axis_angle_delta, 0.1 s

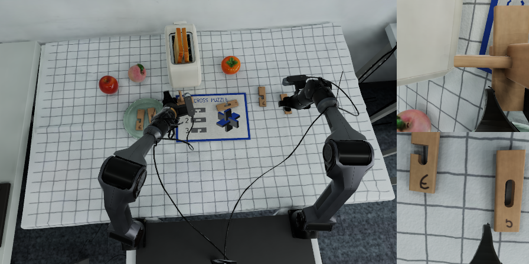R 427 -325 51, 16 2 -99, 7 -100 -1, 45. L 465 142 50, 62 -7 -78, -78 -16 -61, 28. Camera 42 58 974, 31 -1 -95, -6 -100 -1

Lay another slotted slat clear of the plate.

right position: 0.0 0.0 0.0; gripper: 4.6
left position: -0.3 -1.3 0.3; rotation: 1.00 0.08 0.04 13.0; gripper: 0.0
